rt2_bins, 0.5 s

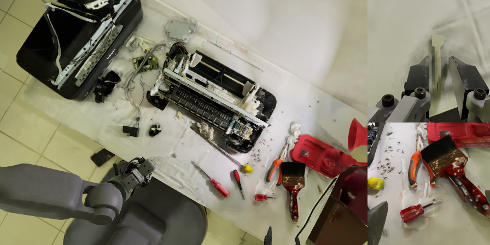R 295 -339 164, 78 20 -60, 24 -97 0, 88. L 206 124 13, 39 -11 -91, -27 -96 0, 18. Camera 360 93 928, 4 3 -100, 58 -81 1

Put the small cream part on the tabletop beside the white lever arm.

0 128 128 128 128 128 128 0 161 131 155 128 124 143 198
